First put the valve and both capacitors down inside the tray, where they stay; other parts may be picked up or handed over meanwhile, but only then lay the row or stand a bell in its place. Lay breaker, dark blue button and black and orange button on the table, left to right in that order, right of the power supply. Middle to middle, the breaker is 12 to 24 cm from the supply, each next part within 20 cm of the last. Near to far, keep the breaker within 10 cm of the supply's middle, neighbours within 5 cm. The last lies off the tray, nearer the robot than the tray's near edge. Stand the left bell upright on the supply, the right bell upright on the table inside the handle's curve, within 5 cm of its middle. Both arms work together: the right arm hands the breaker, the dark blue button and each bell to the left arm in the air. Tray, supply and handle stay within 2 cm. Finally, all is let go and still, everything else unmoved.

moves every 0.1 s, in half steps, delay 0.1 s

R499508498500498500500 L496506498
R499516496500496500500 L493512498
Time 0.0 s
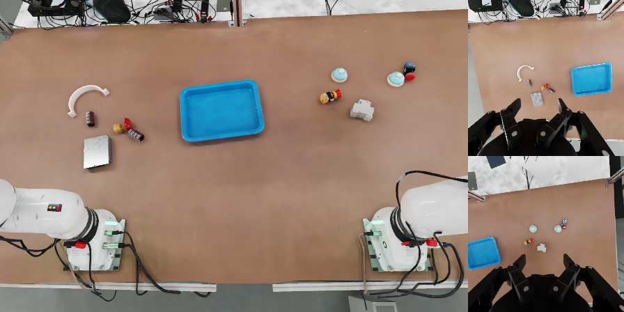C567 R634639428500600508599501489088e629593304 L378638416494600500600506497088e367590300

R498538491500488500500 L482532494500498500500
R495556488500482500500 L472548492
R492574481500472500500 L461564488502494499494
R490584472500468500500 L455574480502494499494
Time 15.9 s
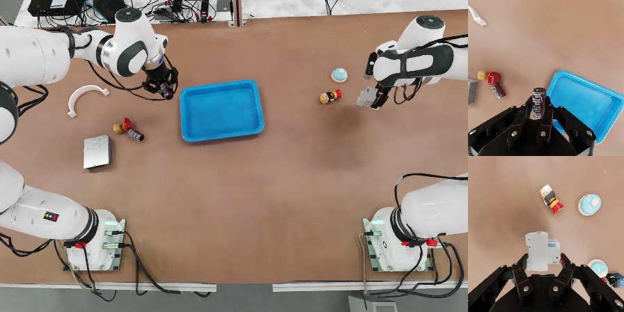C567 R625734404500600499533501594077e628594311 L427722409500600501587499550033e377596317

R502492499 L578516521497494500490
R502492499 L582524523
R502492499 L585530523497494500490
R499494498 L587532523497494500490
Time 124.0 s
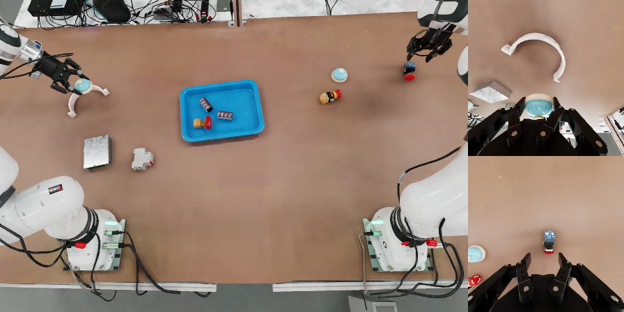C567 R674733448499600502599501485067e639615344 L336731424557581487521501598067e339613338

R515518508496512498500 L460532499501508494490
R511510507496512498500 L470528499502508493490
R508506504496510498500 L477524498502508493490
R507502502496510498500 L481518495501506492490
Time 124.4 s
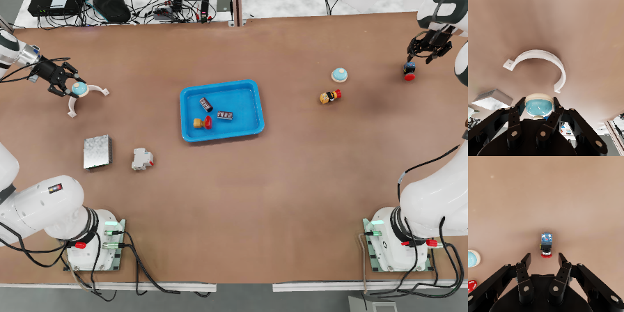C567 R676737450499600501598501483067e640618347 L330737425556582487521501598067e336618341

R506500501497510500500 L485516494502506493490
R504500499497510500500 L488512495502506493490
R504500499496510498500 L489510493502506493490
R504500499496508498500 L489510493502506493490
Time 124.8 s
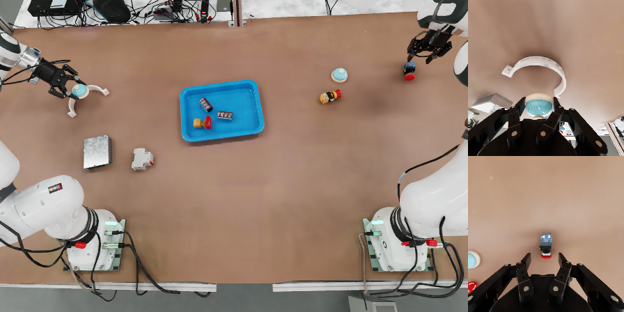C567 R677737450499600501598501482067e640618347 L328740425557581486522501598067e334621343

R504500499496508498500 L491508492502506493490
R504500499496508498500 L494508492502506493490
R503498497496508498500 L494508492502506493490
R503498497496508498500 L494504492502506493490
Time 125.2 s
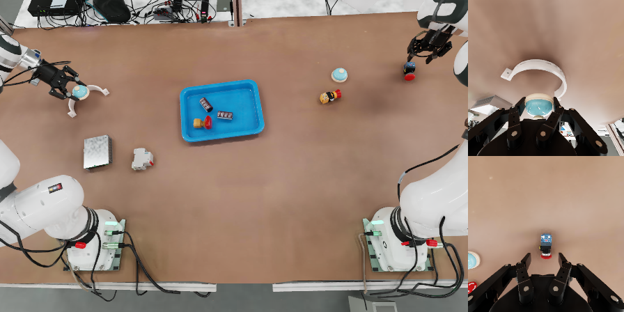C567 R677737450499600501598501482067e640619347 L327742425557581486522502598067e333622344

R503498497496508498500 L494500492503504495490
R503498497496508498500 L496496493503504495490
R503498497497508497500 L496494493503504495490
R504500499497506497500 L496494493503504495490
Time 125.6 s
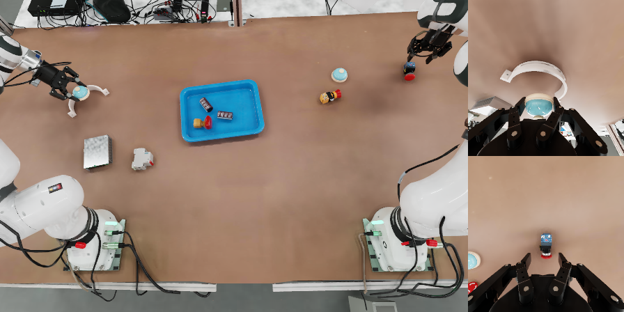C567 R677737450499600501598501481067e640619347 L327743425557581486522502598067e333623344

R504500499 L496494493503504495490
R504500499 L496494493503504495490
R503500497 L496494493503504495490
R503500497 L499494493502504496490
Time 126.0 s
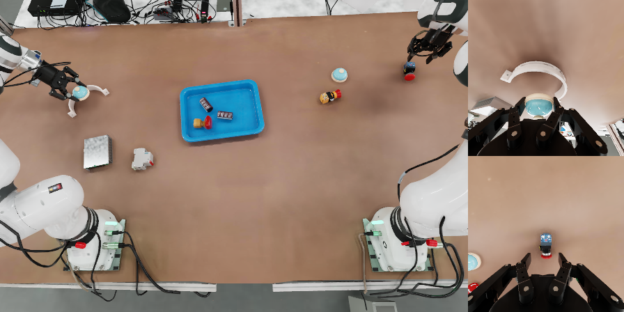C567 R677737450499600500598501479067e640619347 L326743425557581486522501597067e333623344

R503500497 L502494493
R503500497 L505494496
R503500497 L506494498
R503500497 L507494499
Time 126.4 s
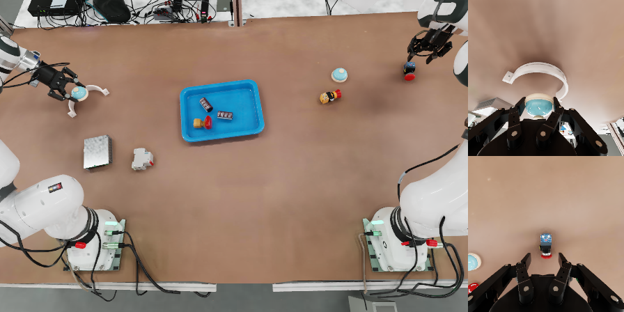C567 R677737450499600500598501479067e640619347 L326743424558581486523500597067e332623344

L506496501
L504496502
L503498500
hold
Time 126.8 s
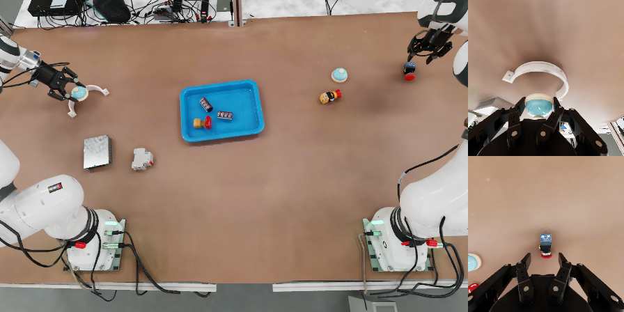C567 R677737450499600500598501478067e640619347 L326743424558580485524501597067e332623344

hold
hold
hold
hold
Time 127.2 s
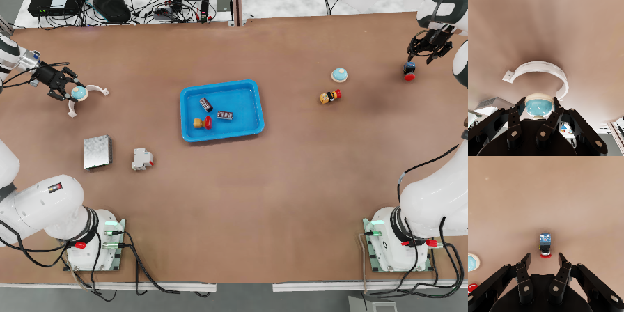C567 R677737450500600500598500479067e640619348 L326743424558580485524500597067e332623344

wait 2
R500504500 L503504500
R500508500 L503508500
R500520500500498500500 L503520500
R500530500 L504532499
R498544501501494502500 L504548499
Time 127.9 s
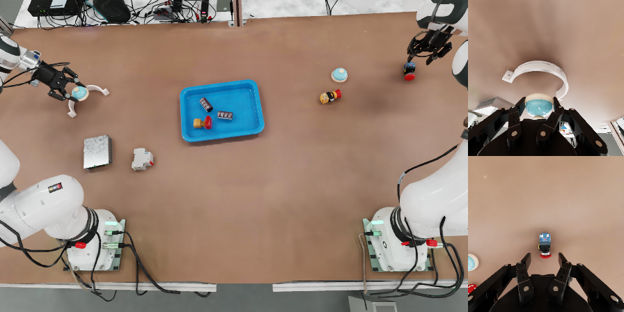C567 R677738449500600499598500479067e640619348 L326743424558580485524501597067e332623344

R498554504503492500500 L504560499
R498558507504492502500 L503562503
R497558505504492502500 L503560503
R495552507504492502500 L502548506
